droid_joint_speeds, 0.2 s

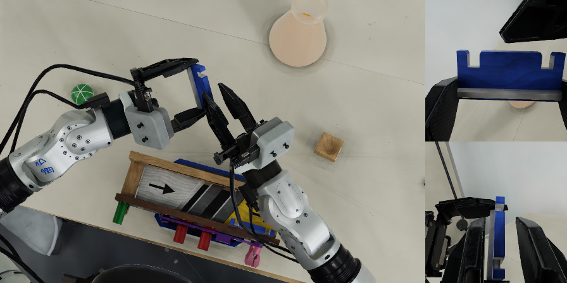R joints -41 -43 34 -22 65 3 -6, 337 4 245, 69 68 25, 72 -65 -25, 21. L joints -52 66 -40 -17 -33 3 -8, 352 33 221, 59 -80 -11, -63 -37 -68, 65. Camera 102 -44 918, 25 6 -97, 22 -98 0

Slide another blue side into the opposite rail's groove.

[-0.03, -0.55, -0.11, -0.04, -0.22, -0.04, 0.66, 0.74, -0.07, 0.21, -0.10, -0.09, 0.28, -0.42, -0.57, 0.70]
